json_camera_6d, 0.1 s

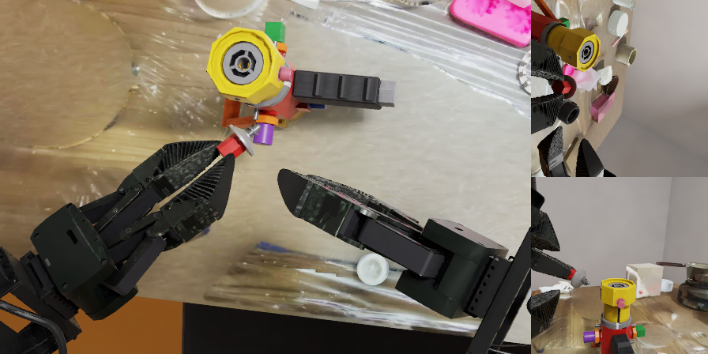R 24 5 705, -78 -43 45, 46 9 88, 46. L -38 -15 748, 79 -60 8, 52 60 -61, 16. Camera 901, -25 -8 -96
{"right": {"position": [0.024, 0.005, 0.705], "rotation": [0.418, -0.900, -0.126, 0.463, 0.091, 0.882], "gripper": 0.046}, "left": {"position": [-0.038, -0.015, 0.748], "rotation": [-0.323, -0.526, -0.787, 0.517, 0.599, -0.612], "gripper": 0.016}}

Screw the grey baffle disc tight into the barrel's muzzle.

{"right": {"position": [0.032, -0.011, 0.693], "rotation": [0.309, -0.917, -0.253, 0.515, -0.063, 0.855], "gripper": 0.047}, "left": {"position": [-0.041, -0.029, 0.726], "rotation": [-0.178, -0.569, -0.803, 0.557, 0.615, -0.559], "gripper": 0.000}}
